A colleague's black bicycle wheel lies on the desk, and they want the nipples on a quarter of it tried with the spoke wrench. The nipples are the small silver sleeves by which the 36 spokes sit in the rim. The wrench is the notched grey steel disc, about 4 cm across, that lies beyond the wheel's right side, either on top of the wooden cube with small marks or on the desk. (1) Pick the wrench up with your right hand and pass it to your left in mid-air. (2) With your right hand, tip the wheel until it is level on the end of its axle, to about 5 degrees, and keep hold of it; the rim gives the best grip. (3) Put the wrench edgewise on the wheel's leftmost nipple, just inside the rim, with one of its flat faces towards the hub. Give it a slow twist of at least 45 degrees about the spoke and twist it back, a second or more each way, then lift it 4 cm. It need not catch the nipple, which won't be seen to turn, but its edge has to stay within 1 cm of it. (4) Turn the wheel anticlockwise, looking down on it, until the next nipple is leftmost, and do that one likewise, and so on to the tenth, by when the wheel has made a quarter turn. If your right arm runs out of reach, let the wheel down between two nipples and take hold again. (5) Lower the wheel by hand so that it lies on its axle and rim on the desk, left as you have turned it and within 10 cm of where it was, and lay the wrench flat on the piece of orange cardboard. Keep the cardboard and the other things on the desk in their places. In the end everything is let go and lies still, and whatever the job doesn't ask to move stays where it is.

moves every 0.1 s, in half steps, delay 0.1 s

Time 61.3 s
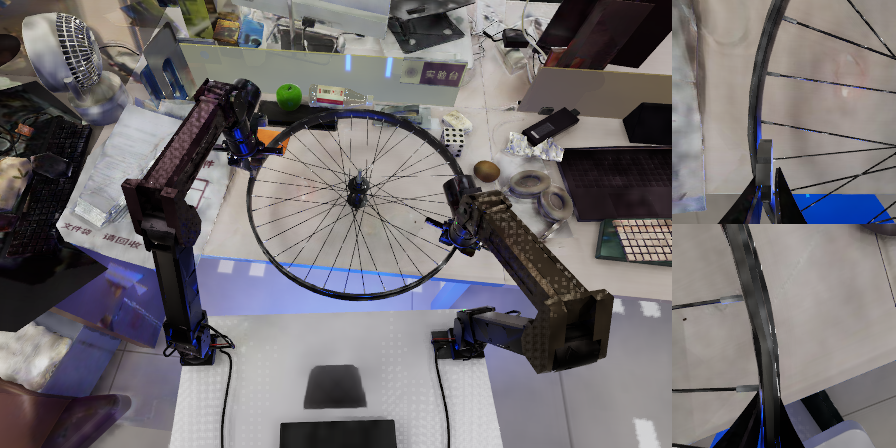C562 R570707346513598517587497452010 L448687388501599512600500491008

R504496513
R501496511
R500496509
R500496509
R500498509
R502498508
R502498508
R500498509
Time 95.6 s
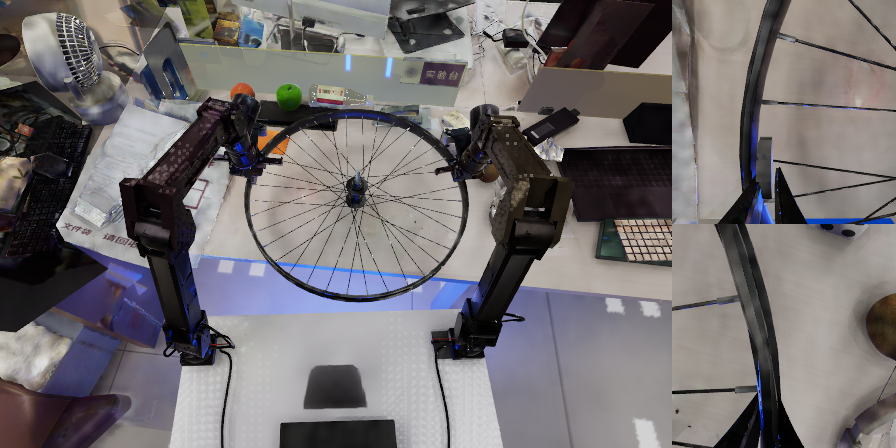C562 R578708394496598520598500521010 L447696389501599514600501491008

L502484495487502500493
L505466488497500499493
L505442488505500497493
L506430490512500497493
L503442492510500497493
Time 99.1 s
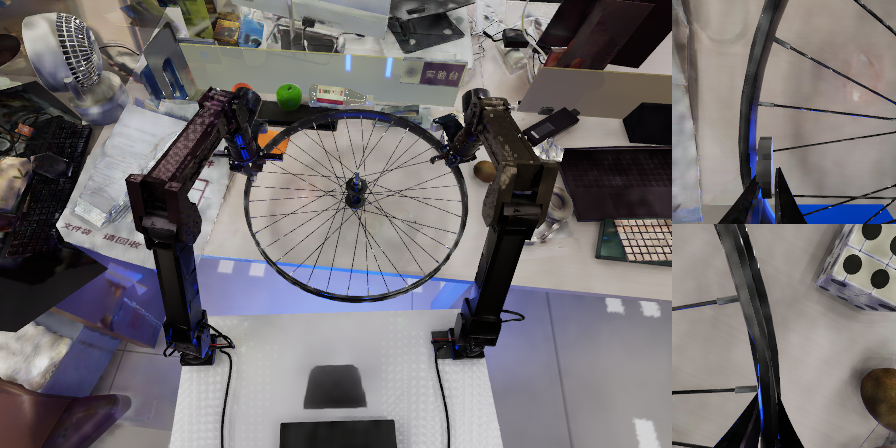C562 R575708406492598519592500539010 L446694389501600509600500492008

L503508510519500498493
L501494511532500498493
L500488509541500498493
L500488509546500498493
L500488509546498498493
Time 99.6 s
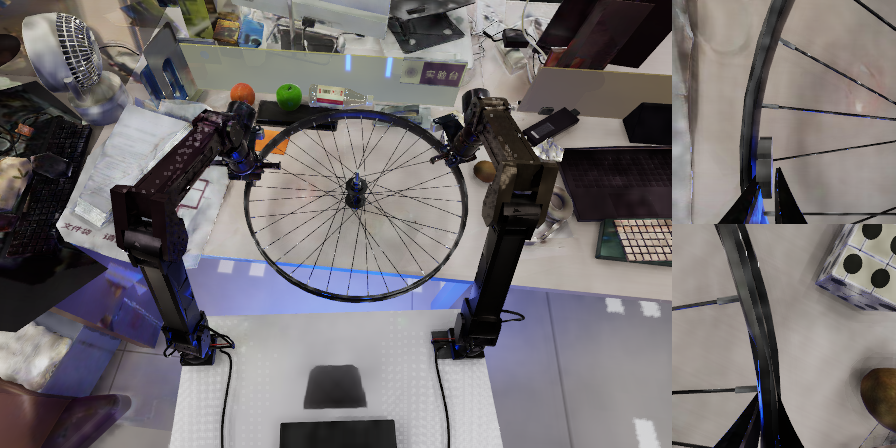C562 R575708406492598519592500539010 L446696387503596526600499491008

L501488511546498498493
L500490509546498498493
L500488509547498497493
L500486509547498497493
L500486509546498498493
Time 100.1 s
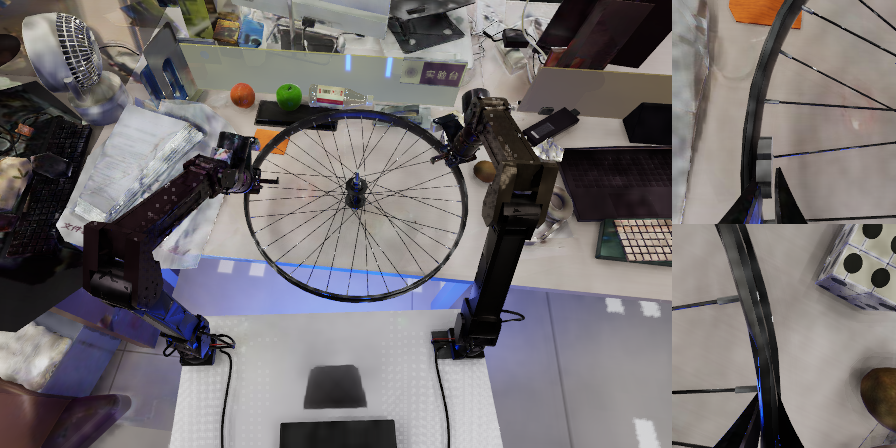C562 R575708406492598519592500539010 L446696385505585553600499491008

L502486508543498497493
L502486508541498498493
L502486508541500498493
L501486506538500497493
L501486506534500497493
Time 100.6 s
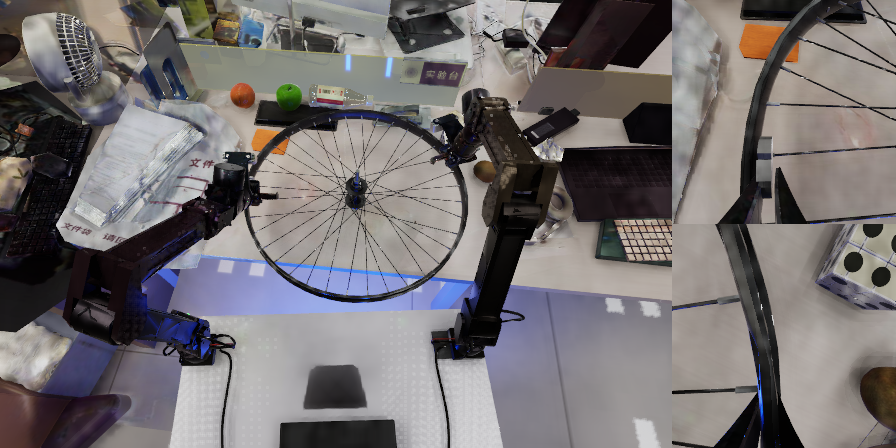C562 R575708405493598519592500539010 L445697383507564577600500491008

L501490506526498498493
L502494504520498499493
L501500502504500500493
L502506499489500501493
L502508499477500502493
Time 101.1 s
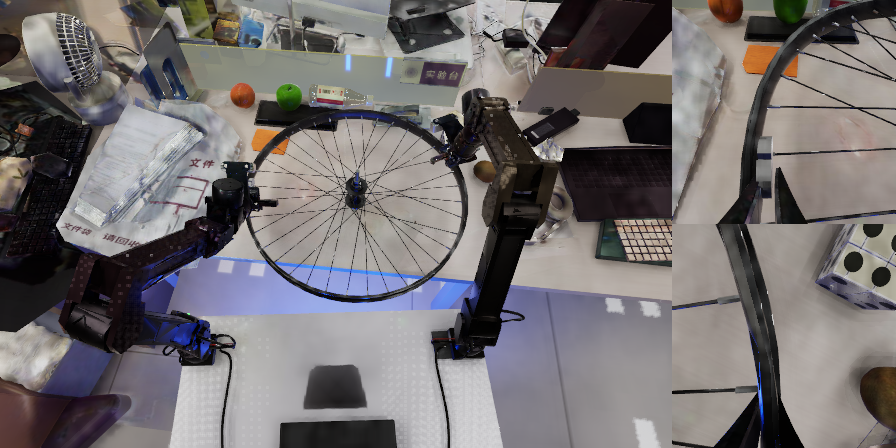C562 R575708405493598519592500539010 L445698382507555583600500492008

L502508499471500501493
L503506501469500500493
L503506501467500501493
L504504503463502502493
L504502505462502501493
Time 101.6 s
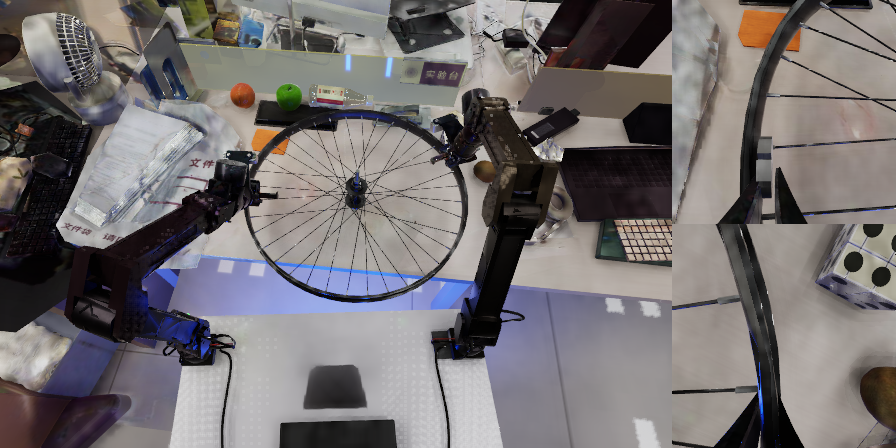C562 R575708405493598519592500539010 L445698382505573568600501492008

L503502505461500501493
L502504504459500502493
L503506501459500502493
L503506501459500502493
L503506501459500502493
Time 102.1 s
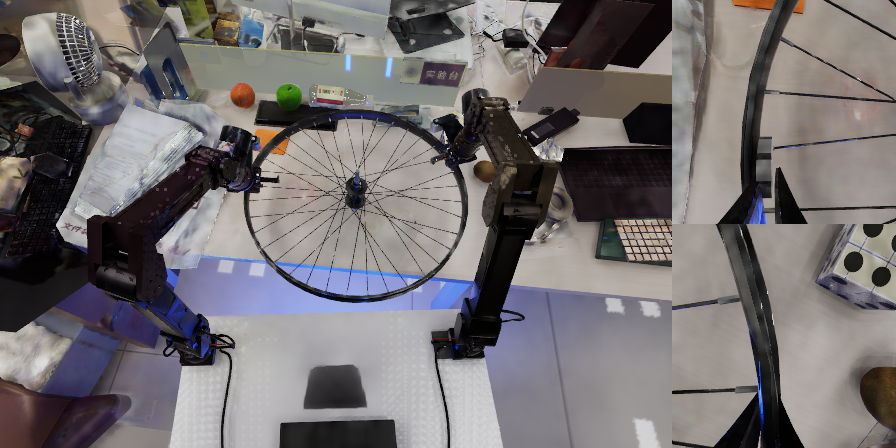C562 R575708405493598519592500539010 L446696384503590543600501492008

L502506504458500500493
L503506501458500500493
L503506501459500502493
L503506501466500503493
L501506502474500502493
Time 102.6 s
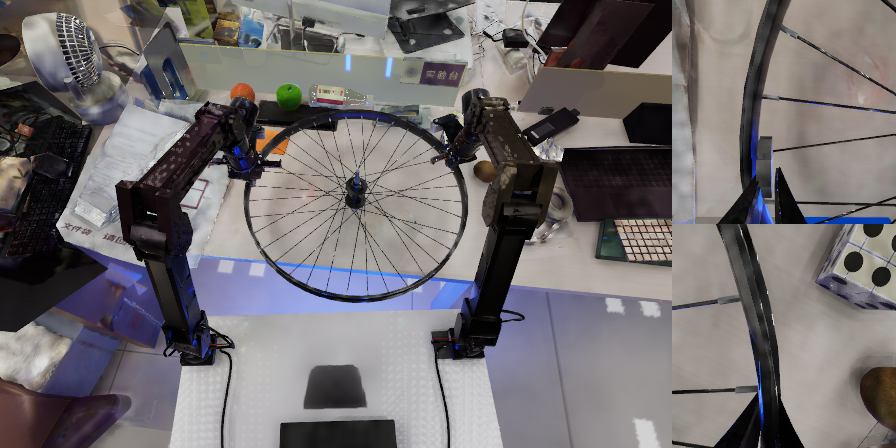C562 R575708405493598519592500539010 L446696387501599514600500492008

L504488498487500500493
L506470495496502497493
L507446492505502497493
L505434493510500497493
L506446495510500497493
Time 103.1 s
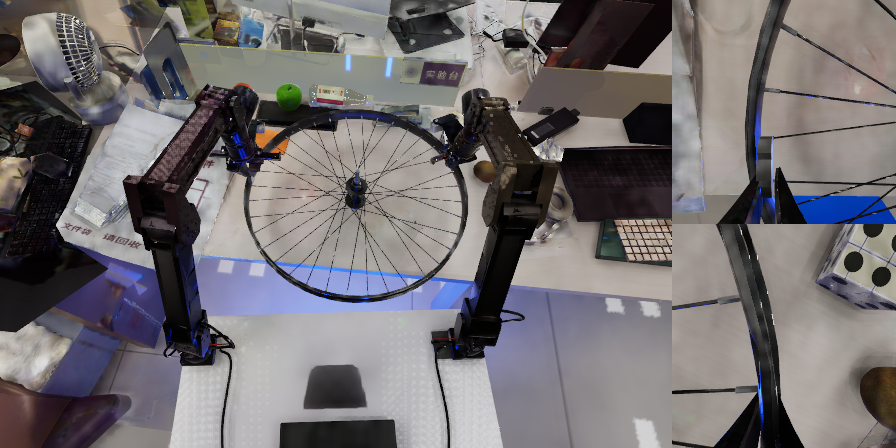C562 R575708405493598519592500539010 L446690387501600509600500492008

R493500517498492501491 L504476498
R486500531498486501491 L502496499
R483502537501484502491
R487502524502490504491
R489502519501492502491
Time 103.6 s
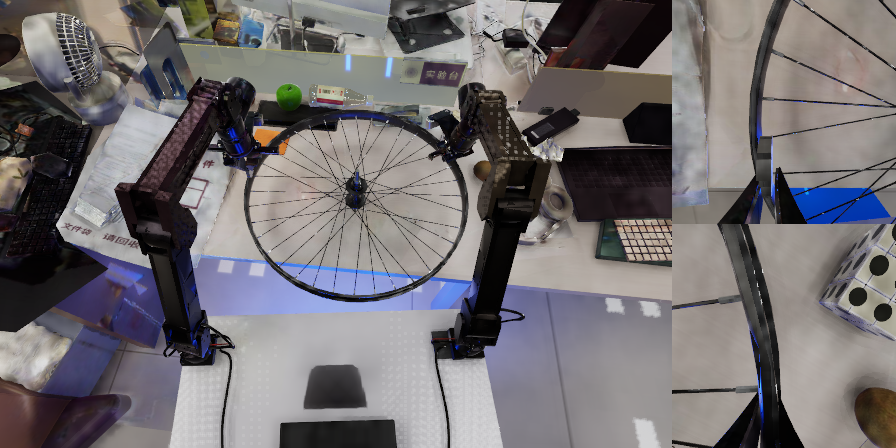C562 R573708410491598517589500546010 L446684386502599512600499492008

R486502518501494502491
R486502518501494502491
R486502518501494502491
R485502519499494503491
R486504518499494503491
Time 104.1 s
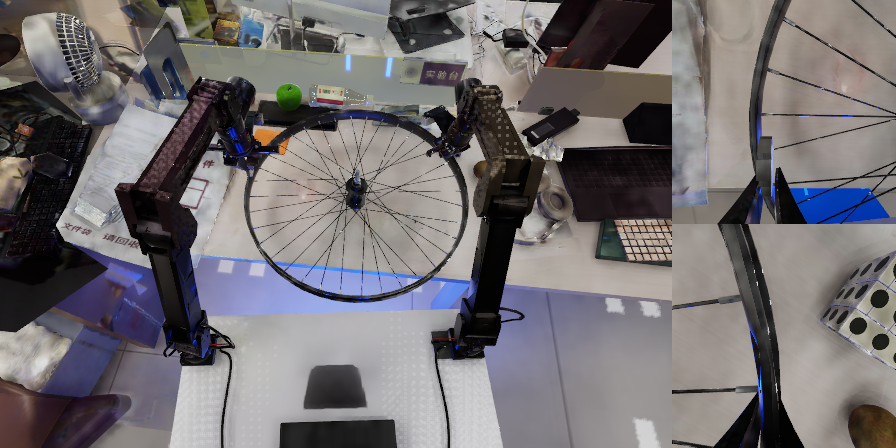C562 R571707413491598517586499551010 L447684386502599512600499492008

R486504518500494504491
R488502512
R490502507
R493500504
R493500504
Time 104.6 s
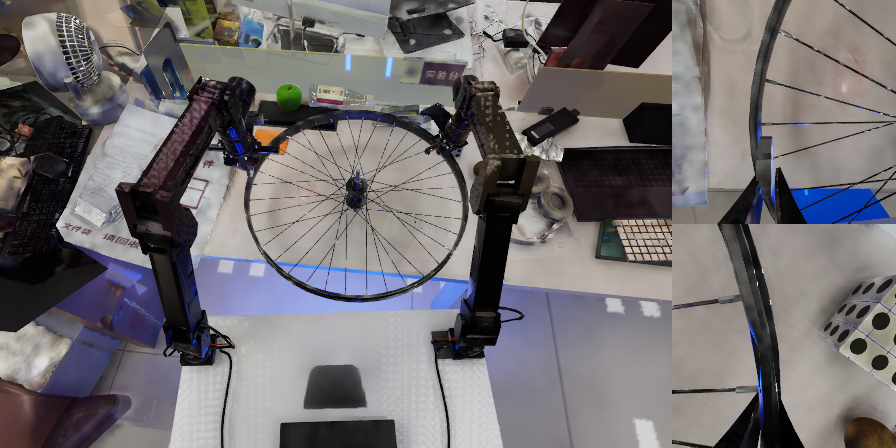C562 R570708415490598516584500554010 L447684386502599512600499492008

R493502504
R493502504
R493502504
R493500504
R495500503
R495500503
R495500503
R495500503
R495500503
R495500503
R494500501
R496500500
R496500500
R496500500
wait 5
L503528512498502501493
L507556523496502502493
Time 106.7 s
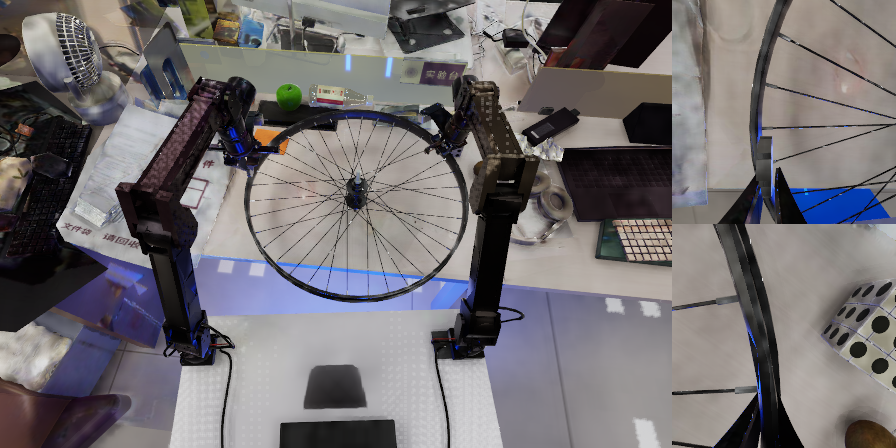C562 R570708416489598516584500554010 L447685387502599512600499492008

L506554522
L500538513498502501493
L495528512498502501493
L494520510508502498493
L495508507519500498493
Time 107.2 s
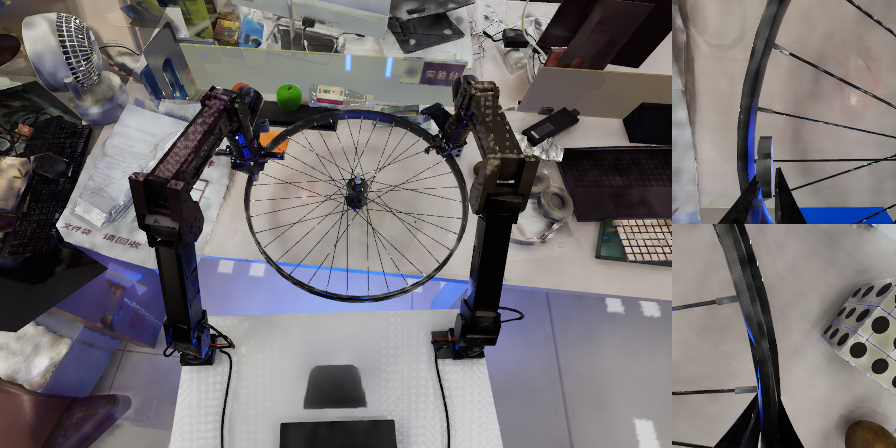C562 R570708416489598516584500554010 L448694390501600509600500491008

L499490507534500497493
L500480509543500497493
L499484507546500498493
L499486507547500497493
L498486505547500497493
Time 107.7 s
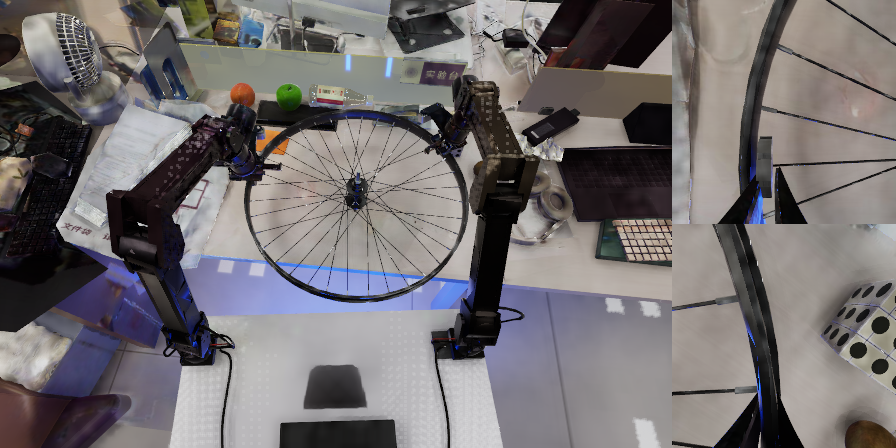C562 R570708416489598516584500554010 L447696388504595532600499491008

L499482507547500497493
L499482507547498497493
L498484505547498495493
L498484505545498496493
L499482507545500496493
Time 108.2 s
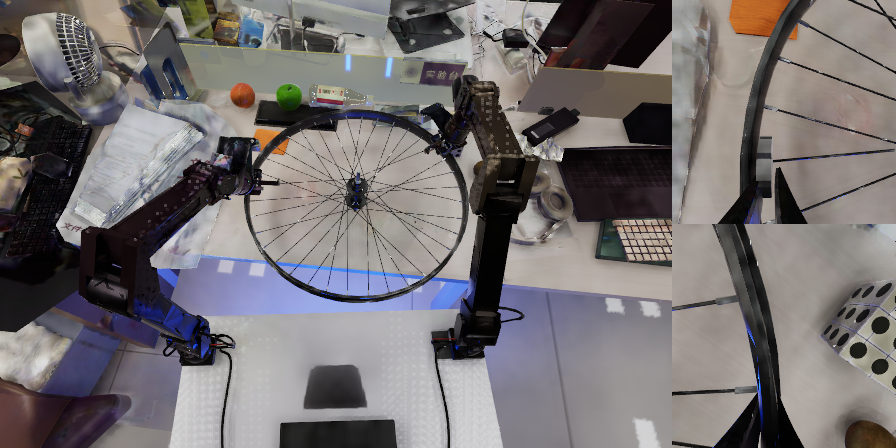C562 R570708416489598516584500554010 L446696385506580560600499491008

L501482506543500497493
L500482504541498498493
L500484504539498499493
L498486505537498498493
L497488504528500498493
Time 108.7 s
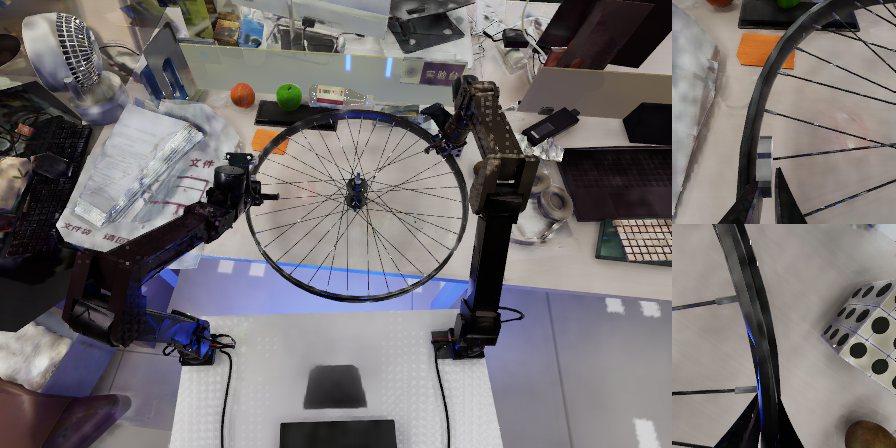C562 R570708416489598516584500554010 L446697383508561579600500491008

L498490501520500499493
L499496498504498500493
L498504496490498503493
L496502497479498503493
L497502499474498502493
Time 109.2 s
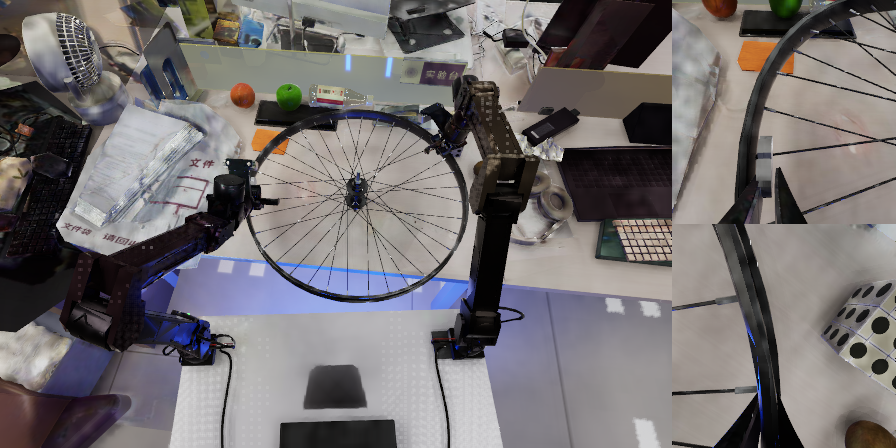C562 R570708416489598516584500554010 L446697382508557582600500490008

L498502501470500501493
L498500501468500502493
L498500501466500503493
L498500501464500504493
L496500502462500503493
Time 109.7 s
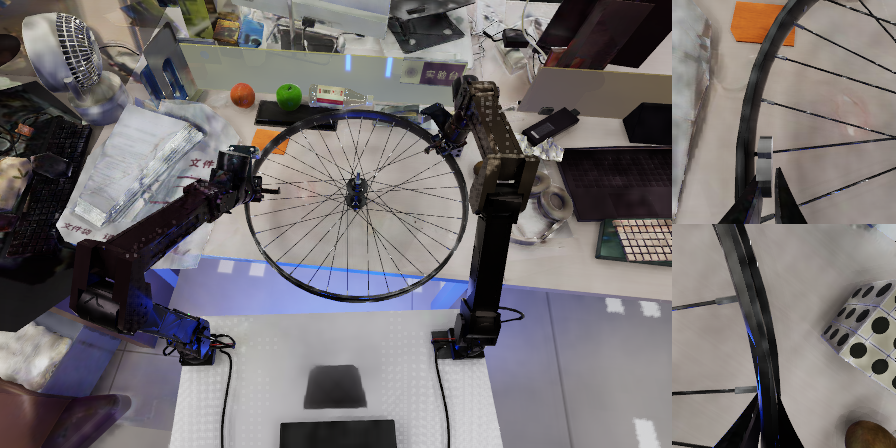C562 R570708416489598516584500554010 L447697383506577563599500490008

L498500501462500503493
L498502501462498503493
L497502499460498504493
L498502501459500502493
L497502499459500502493
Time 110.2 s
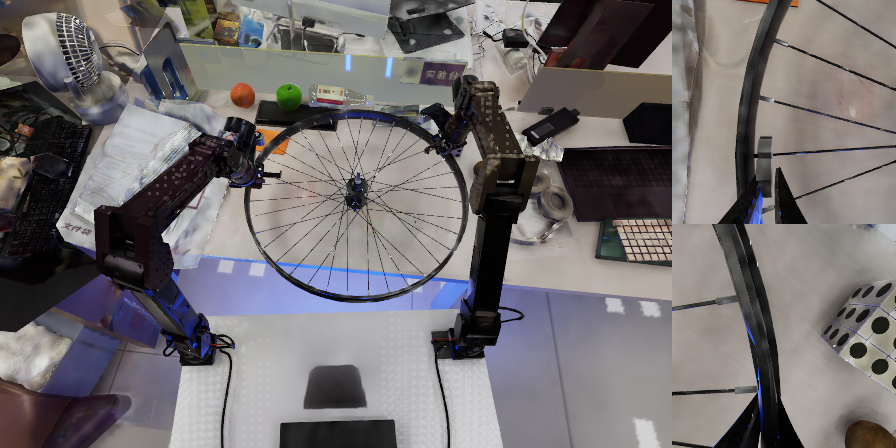C562 R570708416489598516584500554010 L447696386504593537600500491008

L497504499460500504493
L497502499460500504493
L496502500466500503493
L496502500474500502493
L499482494487500502493
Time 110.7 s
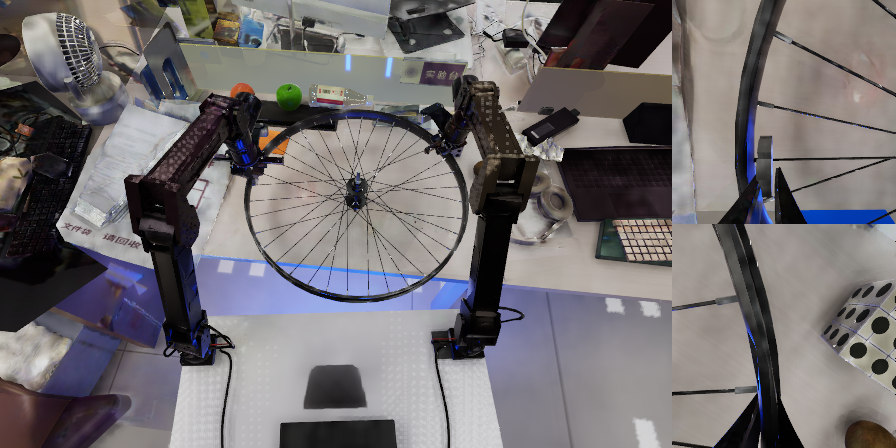C562 R570708416489598516584500554010 L447696388501600509600500492008

L504464489498502501493
L502438490508500498493
L503418492514500497493
L500440496511500499493
L500474496
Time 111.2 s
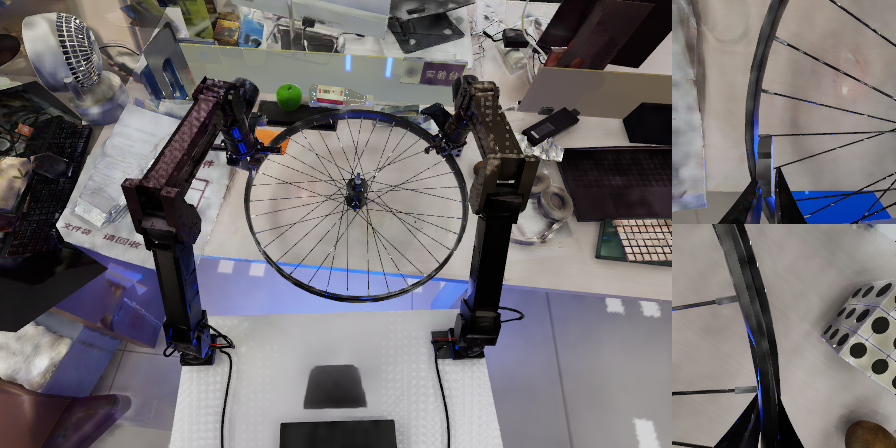C562 R570708416489598516584500554010 L448685388502599511600499491008

L497500495
L496502497
hold
hold
hold
hold
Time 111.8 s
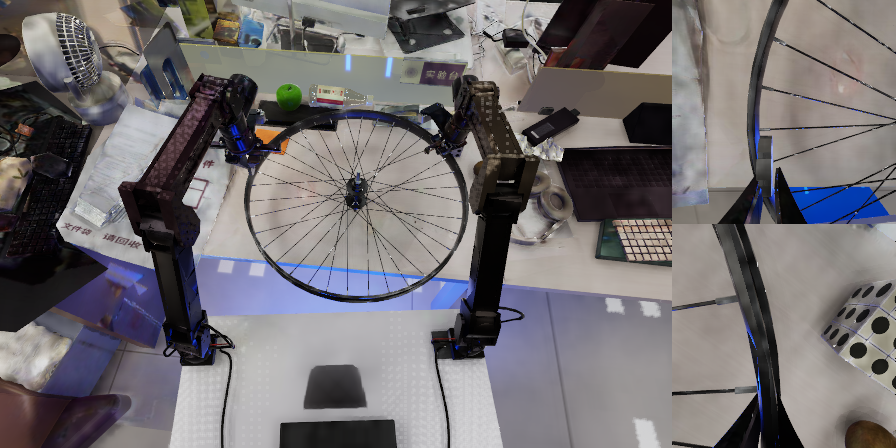C562 R570708416489598516584500554010 L448683387502599512600500491008

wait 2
R500502500 L500488504505498497493
R502504499502500504492 L501478506510498497493
R504510498504500509492 L501456515520494495493
R504514498507498510492 L502442523528490493493
R504514500509498514492 L501448538531484487493
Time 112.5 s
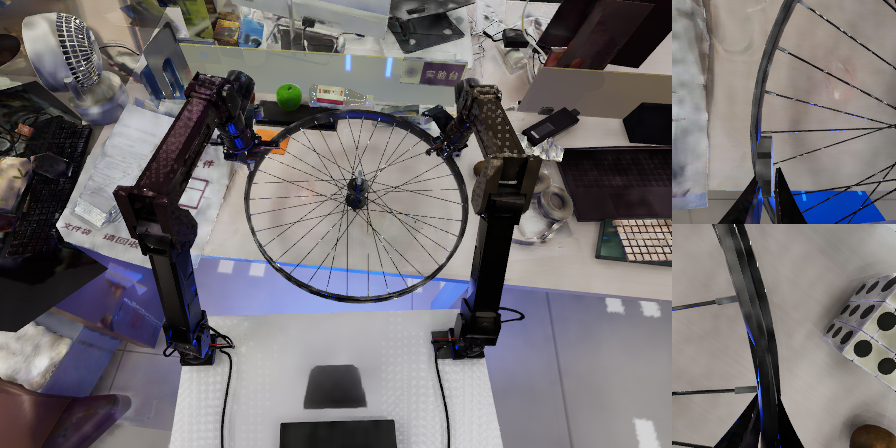C562 R571710415486598517585503553010 L448679388503598519600498493008

R505514502511498513492 L501460548531478485493
R504514503511496514492 L501490562523472480493
R504514503511498513492 L498510570518470478493
R504510503510498511492 L497520575516468474493
R504506503509498509492 L499526576516468474493
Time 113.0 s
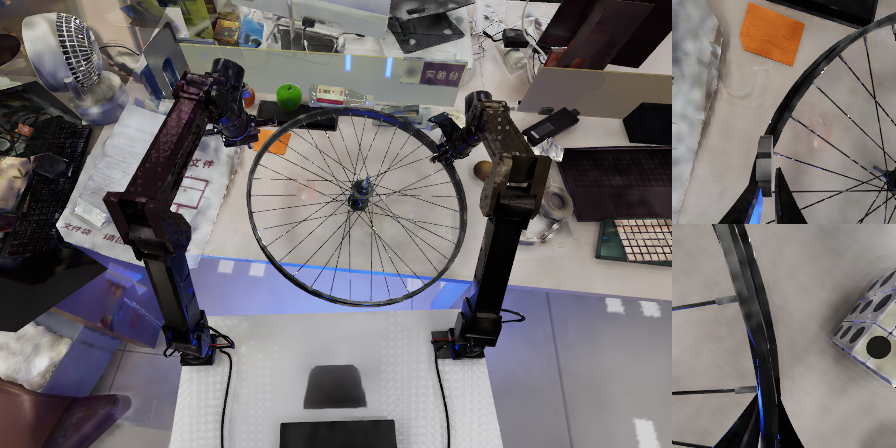C562 R571715414474594523584510554010 L447674400508592539598486512008

R504504503507498505492 L500524578516466474493
R504502503504498505492 L501522580518466473493
R505498502 L502526577515468472493
R504494500 L503530574514468473493
R504496500 L503540570507468474493
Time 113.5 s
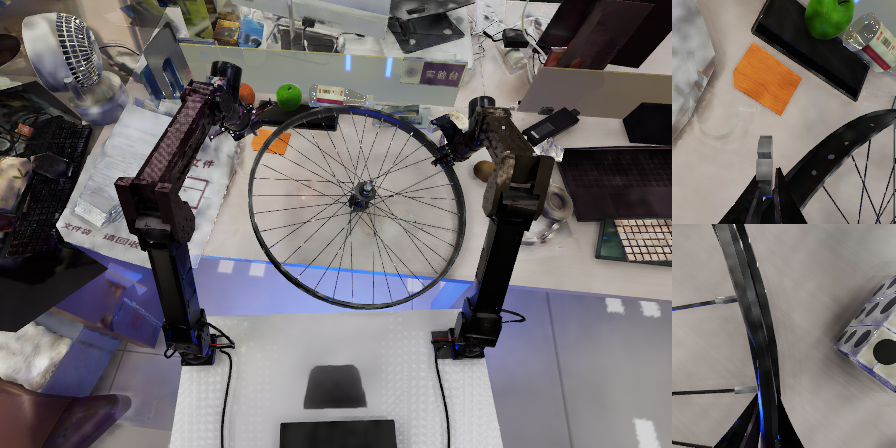C562 R571717415470592525583512555010 L446682417512585551588467535008

R506496499 L505548564504470476493
R506496499 L506536548502480481493
R504496500 L505534547502480481493
R504496500 L507534550501480479493
R504496500 L508538547500480482493
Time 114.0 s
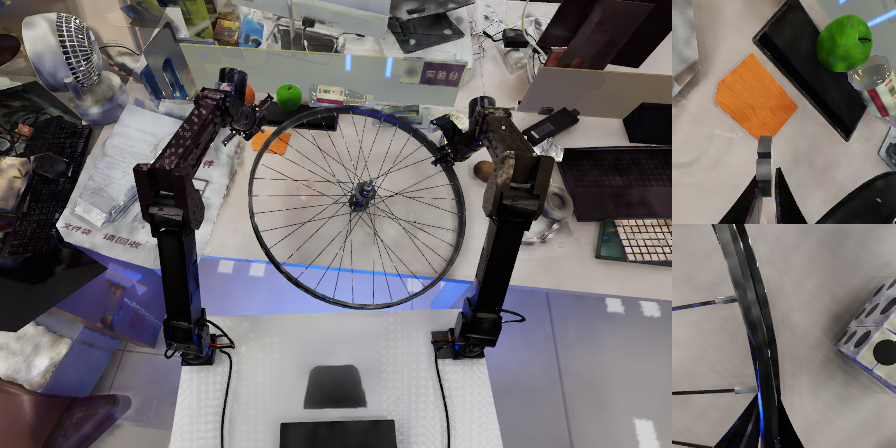C562 R571716415469592525583512555010 L447693428514583554573455551008

R504498498 L505534538499484485493
R504498500 L503522534502486486493
R504498500 L504516531503488488493
R504498498 L504514527502490490493
L504512522503494492493
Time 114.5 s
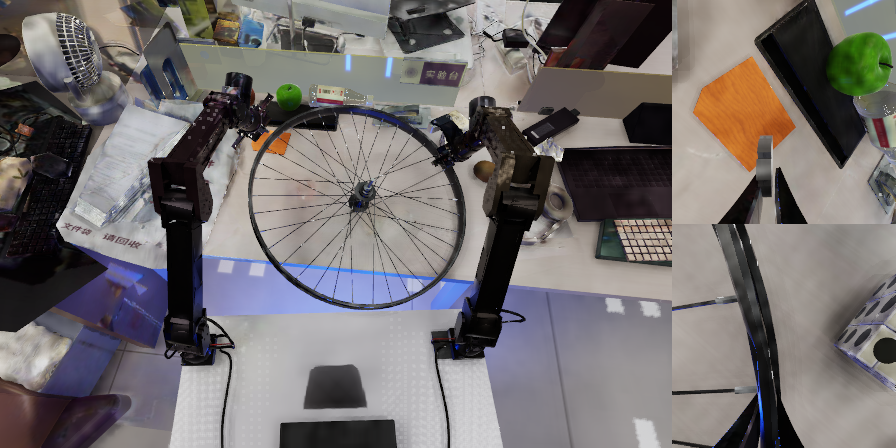C562 R571716415469592525583513555010 L448701435515583554561450561008

L504508518503496492493
L503506516503496492493
L502506517502496495493
L502506519502496495493
L503506514502496495493
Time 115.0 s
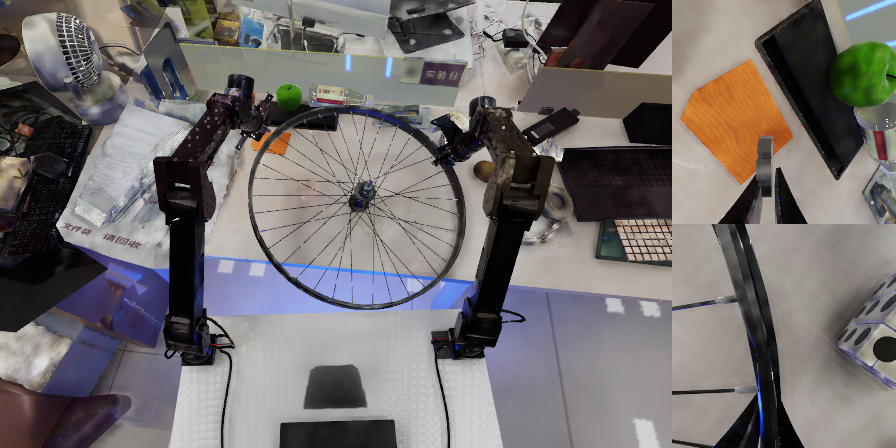C562 R571716414469592525583513555010 L448704438515583554557448564008

L503504510
L502498508
L502496508
L502496508
L502496508
L501496506
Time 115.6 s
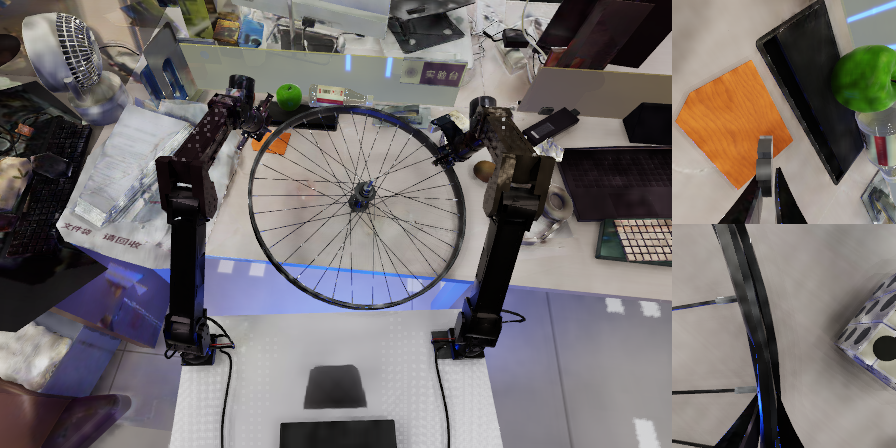C562 R571716414469592525583513555010 L448706439515583554555448565008

L500496504
L502498504
hold
hold
hold
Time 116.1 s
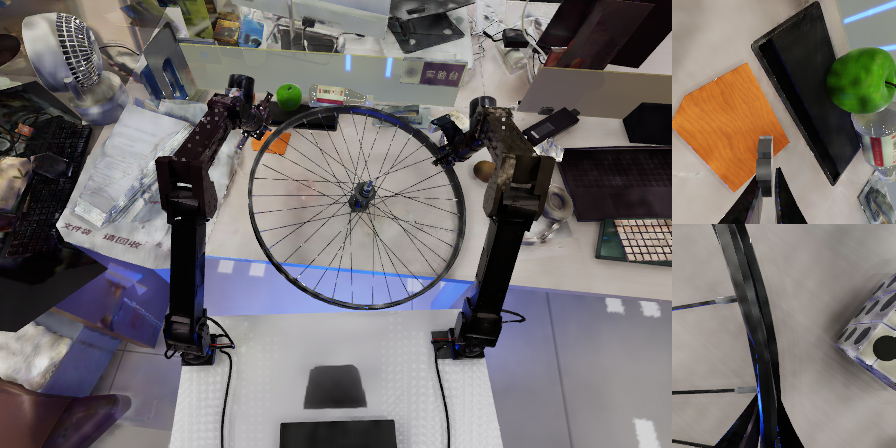C562 R571716414469592525583513555010 L448705439516582555554446565008

hold
R501500502502502499523
R501500502502502499523
R503500505501502497517
R509500514505502496500
R508502512505504496500
R509504509502502495500
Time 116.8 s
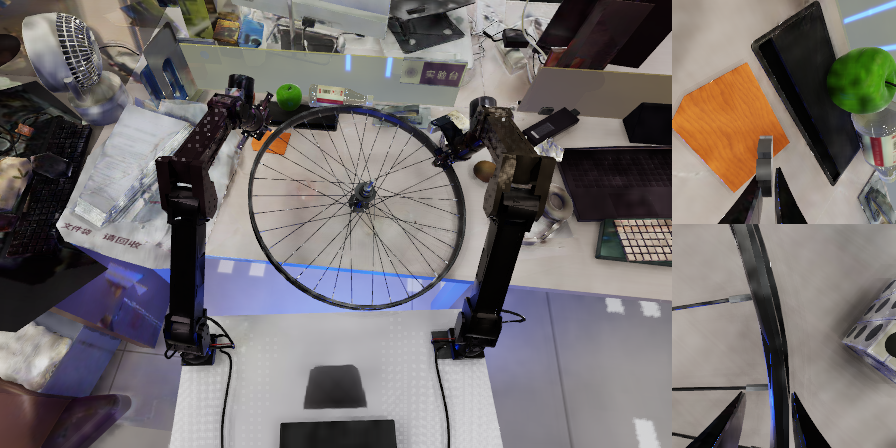C562 R570716414468591524582514556032 L448705439516582555554446565008

R506504504
R506496499 L501504502
R506490495 L502510504
R515470486 L504524507
R521450479 L503534510
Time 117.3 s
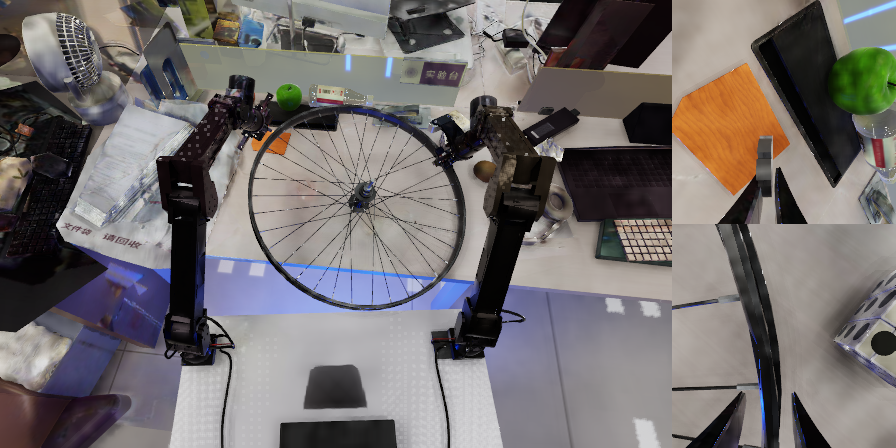C562 R572715414470592524582513555032 L448707440516582555554446564008

R524438473 L503538512
R521446470 L504532509
R515460471 L504526507
R510472471 L504516507
R507480472 L504512505
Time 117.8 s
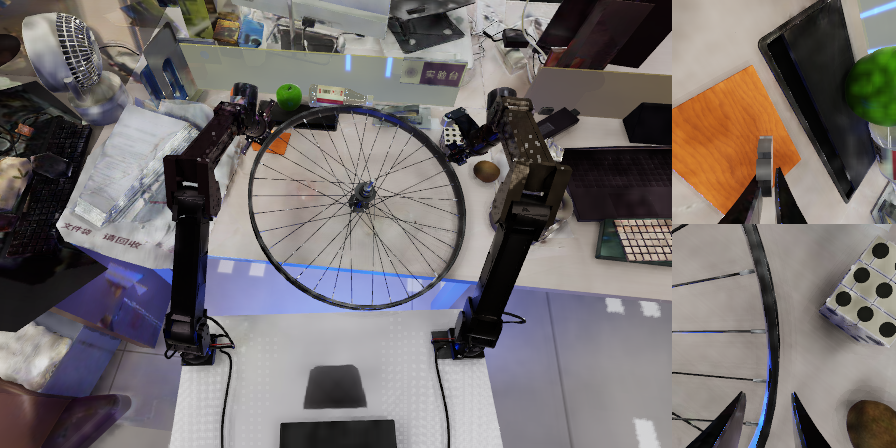C562 R577704408471592526583511555032 L449714442516582555554447565008

R507484477 L504510503
R504486480 L504506503
R503486483 L503506501
R502488486 L504504500
R502490486 L504506500
